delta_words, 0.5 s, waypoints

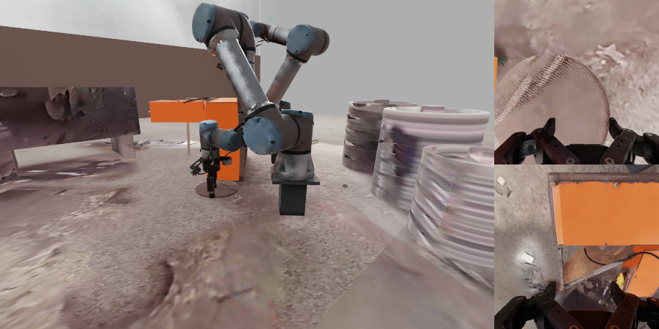R -168 -108 1566, -47 88 2, -5 -1 -100, 88. L -154 448 997, 0 100 8, 2 8 -100, 88. Camera 453, 0 30 95, 100 0 0

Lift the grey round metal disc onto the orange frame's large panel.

L down 1 away 4 tipaway 0
